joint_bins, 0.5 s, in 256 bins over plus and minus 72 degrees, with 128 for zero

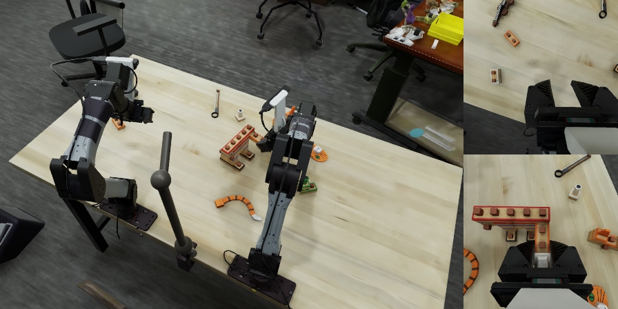R joints 9 117 90 -43 -44 -63, 429 -44 92, 13 73 -68, 99 -17 0, 31. L joints 19 56 68 -72 0 0, 219 325 215, 48 17 -86, 34 -94 0, 51. Camera -382 -345 1064, 56 29 -78, 47 -88 0

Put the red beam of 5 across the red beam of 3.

128 124 131 126 123 131 139 110 137 133 129 124 129 139
